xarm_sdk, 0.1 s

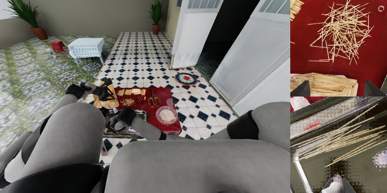R 329 256 57, 27 52 -81, 89 -46 0, 7. L 521 286 106, 29 -60 -75, -90 -43 0, 44. Base. Camera 65 61 580, 69 -1 -72, -1 -100 0
right.set_servo_cartesian([328.8, 256.4, 56.7, 179.9, -35.8, 62.9])
right.set_gripper_position(64)
left.set_servo_cartesian([520.7, 285.8, 106.2, -179.9, -41.8, -64.7])
left.set_gripper_position(417)
base.move(0.0, 0.0, 0.0)

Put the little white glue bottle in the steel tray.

right.set_servo_cartesian([328.3, 255.9, 53.3, 179.9, -35.7, 63.0])
right.set_gripper_position(18)
left.set_servo_cartesian([520.6, 285.8, 106.3, -179.9, -41.8, -64.6])
left.set_gripper_position(421)
